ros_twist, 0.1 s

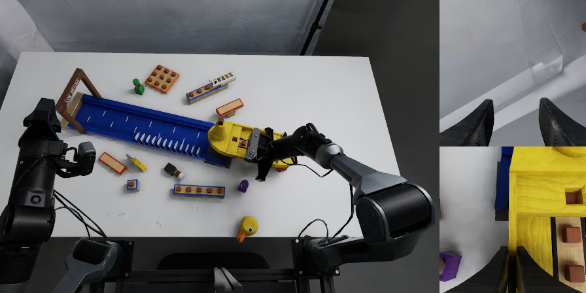R 276 -108 80, 12 54 -84, 97 -24 -1, 6. L 256 323 392, 98 17 -14, -20 46 -87, 38. Camera -6 2 851, 38 -2 -92, -1 -100 2

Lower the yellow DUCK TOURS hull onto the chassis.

right_twist: {linear: {x: 0.009, y: -0.024, z: -0.004}, angular: {x: 0.00, y: 0.00, z: 0.00}}
right_gripper: {position: 0.000}
left_twist: {linear: {x: 0.000, y: 0.000, z: 0.000}, angular: {x: 0.00, y: 0.00, z: 0.00}}
left_gripper: {position: 0.037}
